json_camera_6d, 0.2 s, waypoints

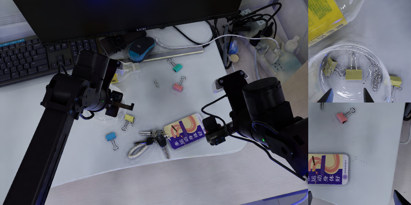R 165 26 671, -23 -14 96, 91 -39 16, 87. L -124 -2 759, 11 6 99, 96 26 -12, 34. Camera 764, -1 -38 -92
{"right": {"position": [0.165, 0.026, 0.671], "rotation": [-0.354, -0.908, -0.223, 0.906, -0.392, 0.161], "gripper": 0.087}, "left": {"position": [-0.124, -0.002, 0.759], "rotation": [0.266, -0.964, 0.031, 0.958, 0.260, -0.119], "gripper": 0.034}}

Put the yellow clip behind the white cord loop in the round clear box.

{"right": {"position": [0.166, 0.026, 0.671], "rotation": [-0.354, -0.908, -0.222, 0.906, -0.392, 0.160], "gripper": 0.088}, "left": {"position": [-0.119, 0.002, 0.717], "rotation": [0.315, -0.949, -0.003, 0.948, 0.315, -0.050], "gripper": 0.014}}
